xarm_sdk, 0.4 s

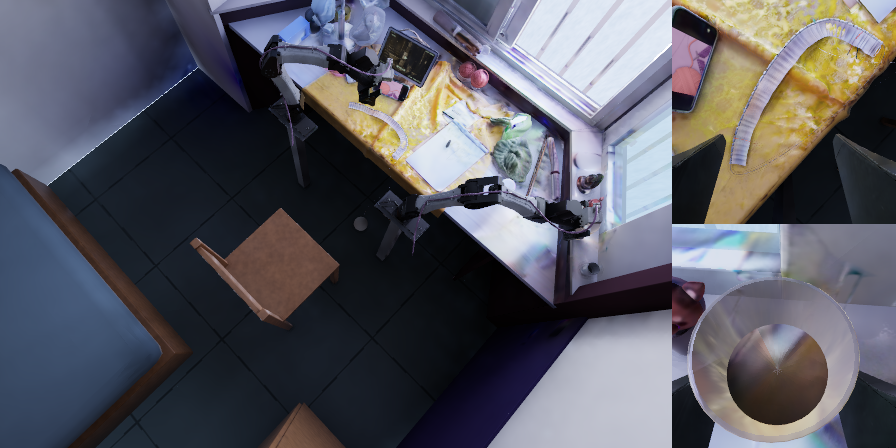R 392 -858 149, 57 -76 -31, -80 -60 0, 82. L 222 73 223, 45 -52 -73, -76 -65 0, 86. Camera -580 -503 1650, 21 20 -96, 70 -71 0
right.set_servo_cartesian([391.6, -857.6, 149.3, -179.4, -71.8, -53.4])
right.set_gripper_position(802)
left.set_servo_cartesian([222.4, 73.2, 222.8, 179.7, -43.5, -49.1])
left.set_gripper_position(842)

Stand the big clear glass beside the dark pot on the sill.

right.set_servo_cartesian([409.8, -895.4, 156.4, -179.1, -73.0, -54.7])
right.set_gripper_position(400)
left.set_servo_cartesian([222.3, 73.5, 222.7, 179.6, -43.4, -49.1])
left.set_gripper_position(849)
